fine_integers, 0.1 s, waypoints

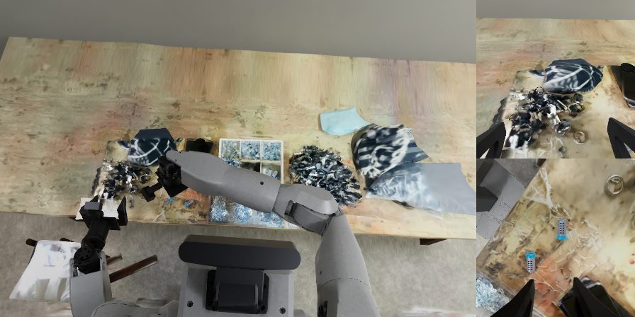R 429 243 120, -11 14 -98, 76 65 0, 33. L 367 427 174, 94 -2 -34, -1 -100 3, 89. Camera 73 3 1331, 37 2 -93, 7 -100 1
42901,24261,11967,-12520,-27005,-1187,3337,36662,42742,17416,25540,139,17860,8903

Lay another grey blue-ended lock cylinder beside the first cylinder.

done
